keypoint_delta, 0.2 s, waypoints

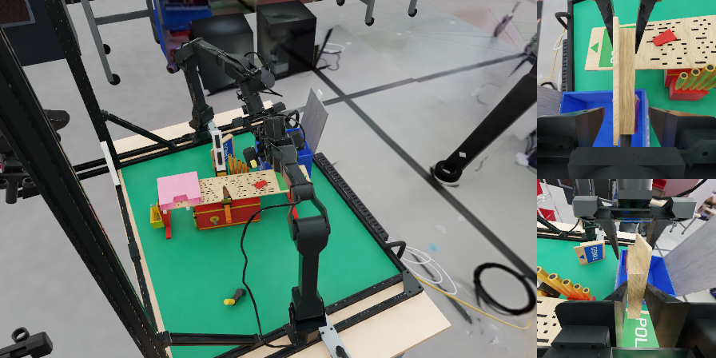R 10 816 944, -10 56 82, 94 -23 26, 20. L -10 833 1024, 33 81 -49, -94 22 -27, 54. Camera 1052, 0 71 70, 100 0 0

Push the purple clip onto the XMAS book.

R501499500516495504479505494 L499500499504500502496501499
